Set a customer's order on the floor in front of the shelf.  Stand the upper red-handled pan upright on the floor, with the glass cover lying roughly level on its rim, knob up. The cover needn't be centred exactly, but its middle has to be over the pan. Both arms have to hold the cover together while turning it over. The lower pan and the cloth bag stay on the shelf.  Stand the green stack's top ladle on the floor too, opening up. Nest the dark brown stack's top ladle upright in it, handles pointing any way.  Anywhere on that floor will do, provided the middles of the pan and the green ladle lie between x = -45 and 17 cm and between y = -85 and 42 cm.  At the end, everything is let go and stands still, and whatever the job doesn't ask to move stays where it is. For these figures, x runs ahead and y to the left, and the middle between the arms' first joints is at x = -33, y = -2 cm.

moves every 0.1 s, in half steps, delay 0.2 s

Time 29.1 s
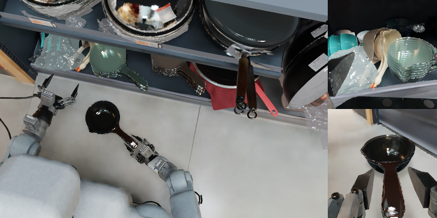C576 R461886311428536560565502576047e528806194 L411818361535524590593502463101e353800206

R504502500
R504502500
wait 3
R523492500502502495500
R544484499507502489500
R581466495513504478500
R604450493519504470500
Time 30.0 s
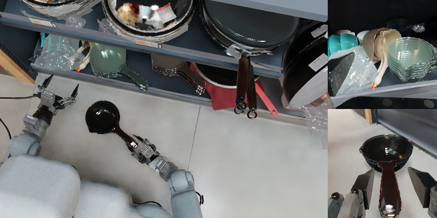C576 R468885310431539562565496575047e532801190 L411818361535524590593502463101e353800206

R619442492520504467500
R618438495520504469500
R619440494520504467495
R619442492520504467495
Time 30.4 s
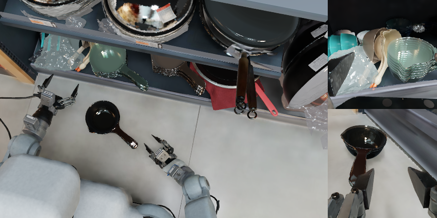C576 R493875309444545569564471571047e541789183 L411818361535524590593502463101e353800206

R617440493520504467495
R618444490520504467500
R619442492520504467500
R621446491520504467500
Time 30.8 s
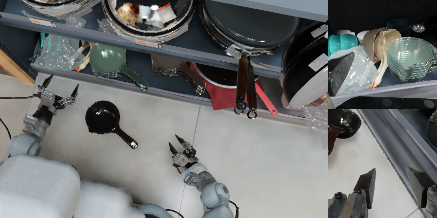C576 R515865308455546576557449564042e547777178 L411818361535524590593502463101e353800206

R621444500520504467500
R625448503519506465500
R627450515522506462494
R625450526522506462494
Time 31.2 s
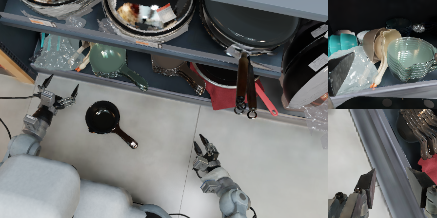C576 R540854308469544584544428554042e549768174 L411818361535524590593502463101e353800206

R614458554524508461494e512512521
R604462579525508459500e521528539
R569482605521506464500
R543494623519504470500
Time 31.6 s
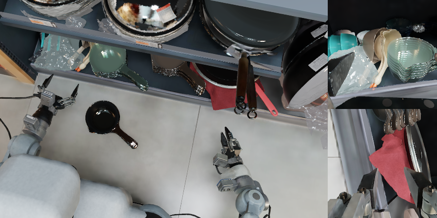C576 R563845319485536592521410539035e550771177 L411818361535524590593502463101e353800206

R522500618516502475500
R517502604514504480500
R510504573508504486500
R507502547505502492500
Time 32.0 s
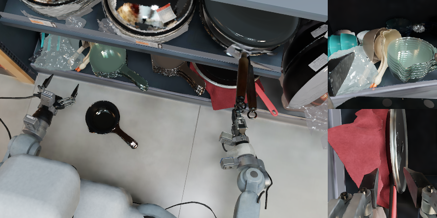C576 R570844341494528596504404528035e552782189 L411818361535524590593502463101e353800206

R503504520
R500504506
hold
hold
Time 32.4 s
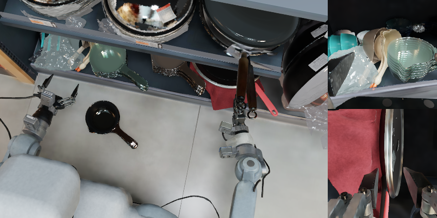C576 R571845347496526597500403526035e552788196 L411818361535524590593502463101e353800206

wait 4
R500504517
R502510533
R502512546
R502516551
R499514549
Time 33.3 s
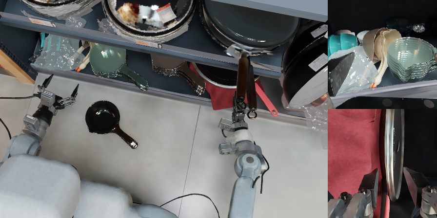C576 R571846353496525597500403525035e551791200 L411818361535524590593502463101e353800206

R500514545
R498510535
R498508529
R499506515500500500465
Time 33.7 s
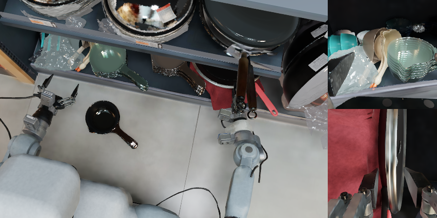C576 R571848362496525597500403525035e550795207 L411818361535524590593502463101e353800206

R500504504500500500465
R499502498500500500476
R498498501500500500489
R498498501500500500489
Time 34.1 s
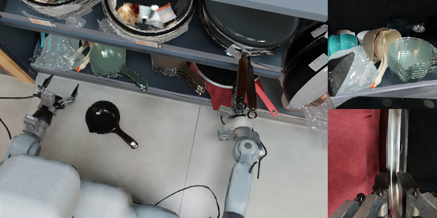C576 R571849364496525597500403525012e550796210 L411818361535524590593502463101e353800206

R498498501500500500489
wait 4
R513498495
R526496488498498501490
R542494480496500501490
R552492474496502500490
R552488468495502498490
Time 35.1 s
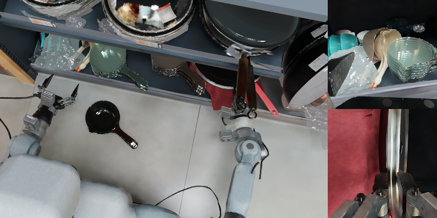C576 R573849362494527596500404527012e552794209 L411818361535524590593502463101e353800206

R546486464493502498490
R535488468495502498490
R523490475
R512494487498502501528
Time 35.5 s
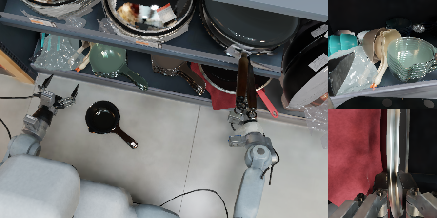C576 R581847356495531595500405531012e555790206 L411818361535524590593502463101e353800206

R509496497498502501528
R504496500500500500523
R504500499500500500508
R504500500
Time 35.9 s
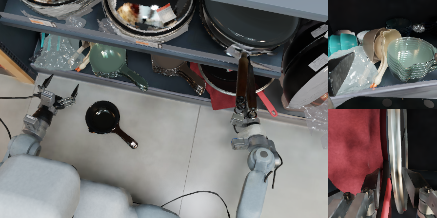C576 R582847354496532595500405532037e555788204 L411818361535524590593502463101e353800206

R504500500
hold
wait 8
R495500510503500497500
R489500523507500495500
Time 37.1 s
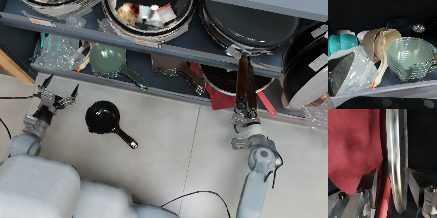C576 R583846354496531595500405531038e555789205 L411818361535524590593502463101e353800206

R481502535509498497500
R480504539509498497500
R487502533507500497500
R488502526506500498500
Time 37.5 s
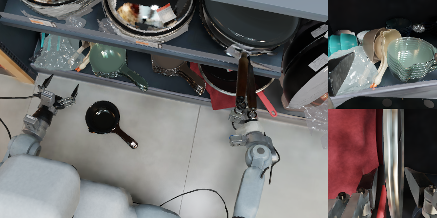C576 R580846360496526596497404526038e554792208 L411818361535524590593502463101e353800206

R494502513504500499461
R498502505502500499461
R500500500502502499472
R500486506504502500486
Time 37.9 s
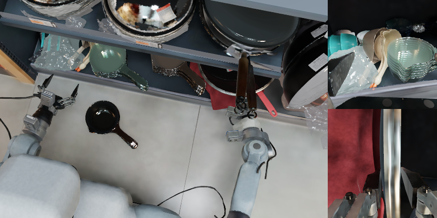C576 R579849362496526597495403526014e552794211 L411818361535524590593502463101e353800206

R500482506504500500486
R500482506504500500487
R500482506
R502482506
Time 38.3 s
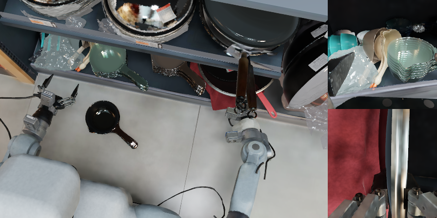C576 R579849362496526597496403525014e552794211 L411818361535524590593502463101e353800206

R502482506
R502482506
R502482506
R502482506
R502482506
R502484506
R500484506
R500486506
R500488506
R502488506
R502488506
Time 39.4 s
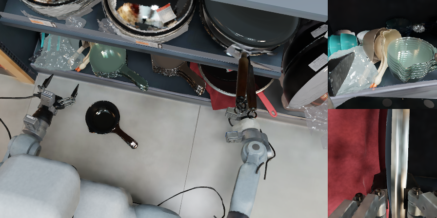C576 R579848362496525597496403525014e552794211 L411818361535524590593502463101e353800206

R502488506
R502488506
R501490504
R500492504
R499496503
R499496503
hold
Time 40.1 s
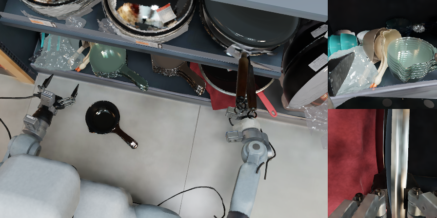C576 R579847363496524597496403524014e552794211 L411818361535524590593502463101e353800206

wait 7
R500490500501500502490
R500480500504500505490
R499470498505500507490
R500468496505500507490
R499456496506500504490
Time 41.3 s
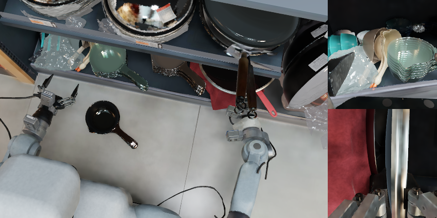C576 R579843364496521598499402521014e553794210 L411818361535524590593502463101e353800206

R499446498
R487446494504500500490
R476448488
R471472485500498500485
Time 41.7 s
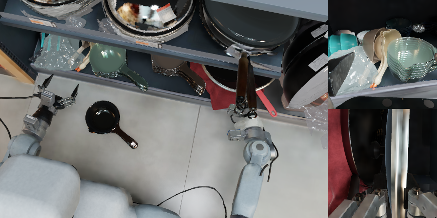C576 R579832363496517598501402518015e553792207 L411818361535524590593502463101e353800206

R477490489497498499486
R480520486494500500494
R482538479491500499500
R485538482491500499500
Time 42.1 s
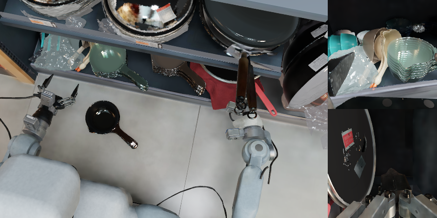C576 R574822363496513599501401513000e554790204 L411818361535524590593502463101e353800206

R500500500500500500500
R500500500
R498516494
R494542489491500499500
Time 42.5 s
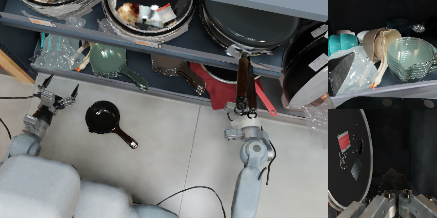C576 R574817364496509600501400509000e554789203 L411818361535524590593502463101e353800206

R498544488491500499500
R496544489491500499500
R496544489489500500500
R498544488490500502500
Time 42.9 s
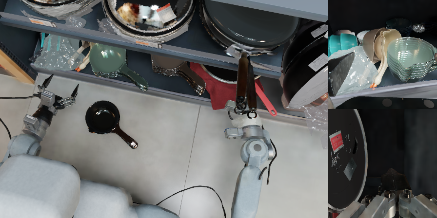C576 R574816364496508600500400508000e554789203 L411818361535524590593502463101e353800206

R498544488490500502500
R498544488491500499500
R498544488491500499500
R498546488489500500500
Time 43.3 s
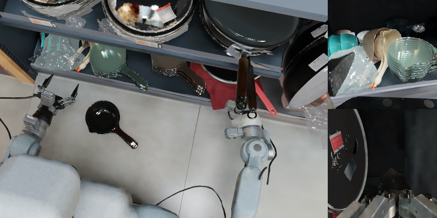C576 R574816364496508600501400508000e554789203 L411818361535524590593502463101e353800206

R498546488489500500500
R498546490489500500500
R498544490491500499500
R498544490491500499500
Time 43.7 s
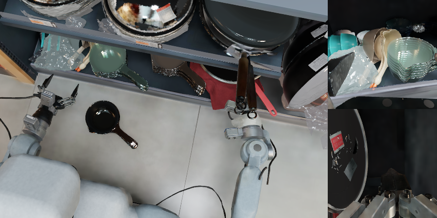C576 R574816364496508600500400508000e554789203 L411818361535524590593502463101e353800206

R498544488490500502500
R496546489490500502500
R496546489489500500500
R496544489489500500500
R496544489491500499500
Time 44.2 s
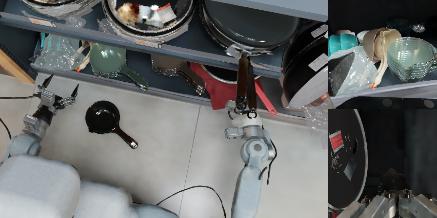C576 R574817364496509600501400509000e554789203 L411818361535524590593502463101e353800206

R496544489491500499500
R498544488489500500500
R498546488490500502500
R498544488492500501500
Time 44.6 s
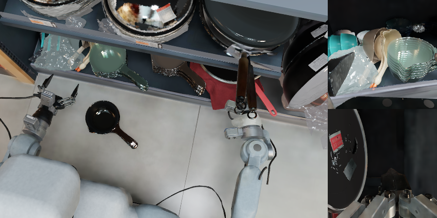C576 R574817364496509600501400509000e554790203 L411818361535524590593502463101e353800206

R498544488491500499500
R496544489489500500500
R497544491489500500500
R498542490491500499500
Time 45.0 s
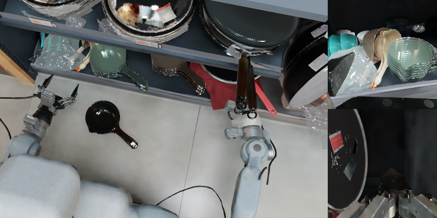C576 R574817364496508600501400509000e554790203 L411818361535524590593502463101e353800206

R498542490491500499500
R498544490489500500500
R498544488489500500500
R498542488491500499500
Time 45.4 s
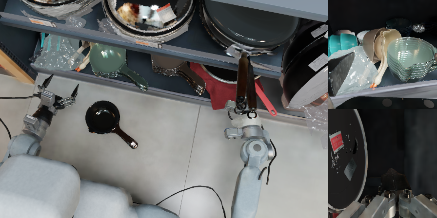C576 R574817364496509600501400509000e554790203 L411818361535524590593502463101e353800206

R498542488492500501500
R498544490492500501500
R498544490489500500500
R497544491489500500500
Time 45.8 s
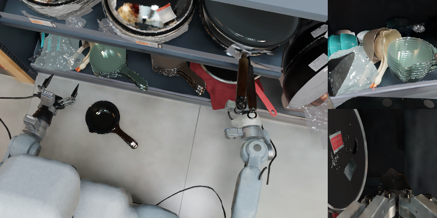C576 R574816364496508600501400508000e554789203 L411818361535524590593502463101e353800206

R496542489491500499500
R496542489491500499500
R496544489490500502500
R496544489490500502500
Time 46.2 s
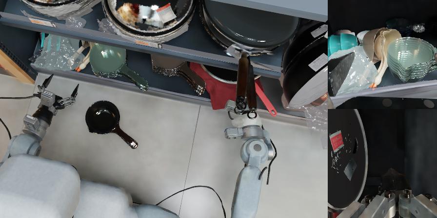C576 R574816364496508600500400508000e554789203 L411818361535524590593502463101e353800206

R501560474487500499514
R504574458482500496510
R508596442477500496524
R511608432475500495517
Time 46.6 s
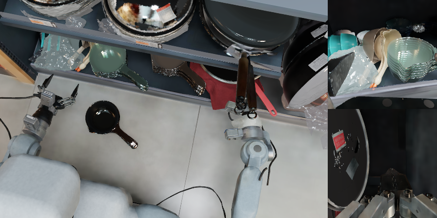C576 R575820361496511599500401511009e554788201 L411818361535524590593502463101e353800206

R509620437476500494519
R508624448480500497511
R502628465483500500506
R500630477487500500500
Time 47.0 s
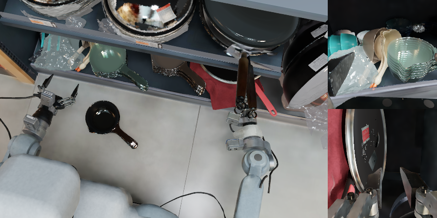C576 R577835352497521598496402520031e553788198 L411818361535524590593502463101e353800206

R498608484489500500500
R497592482487500500500
R496564484490500502500
R496550482490500502500
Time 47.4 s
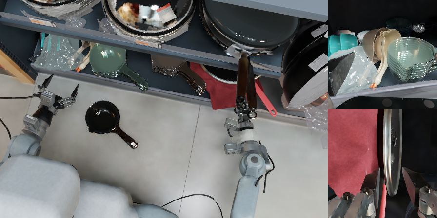C576 R578847352497522598496402522032e551791201 L411818361535524590593502463101e353800206

R493544481491500499500
R493542481491498499500
R493544481489498500500
R493546481489500500500
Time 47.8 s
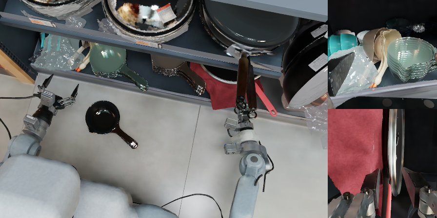C576 R578847352497521598496402521032e551792201 L411818361535524590593502463101e353800206

R494544483489500500500
R493542481490500502500
R491542482490498502500
R491542482489498500500
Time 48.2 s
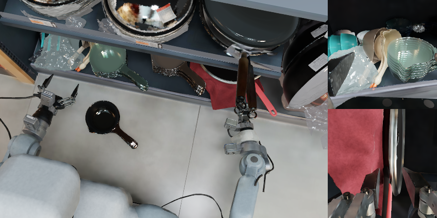C576 R578848352497522598497402521032e551792201 L411818361535524590593502463101e353800206

R494542483491500499500
R496542482491500499500
R493542481489498500500
R500500500500500500500
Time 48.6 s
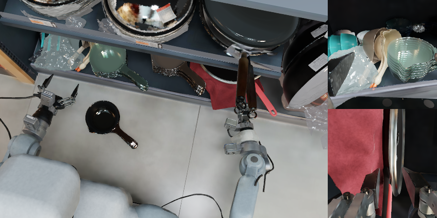C576 R578848352497521598497402521032e551792202 L411818361535524590593502463101e353800206

hold
R498516494
R494540485491500499500
R494542483489500500500
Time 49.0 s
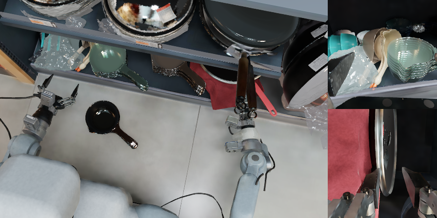C576 R578842354497517598497402517032e551792202 L411818361535524590593502463101e353800206

R494542483489498500500
R494542483489498500500
R494542483491500499500
R494542483492500501500
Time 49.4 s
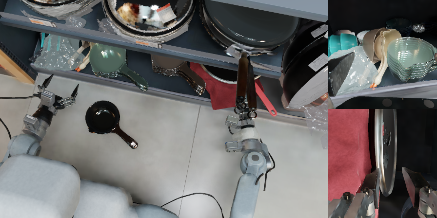C576 R578842354497518598496402518032e551792202 L411818361535524590593502463101e353800206

R494542483490500502500
R494542483489500500500
R494542483491498499500
R496542484491498499500
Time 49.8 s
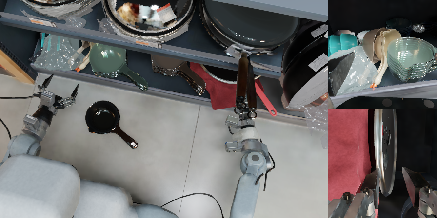C576 R578842354497518598497402517032e551792202 L411818361535524590593502463101e353800206

R496544484489500500500
R494544483489500500500
R494542483489500500500
R494542483490500502500
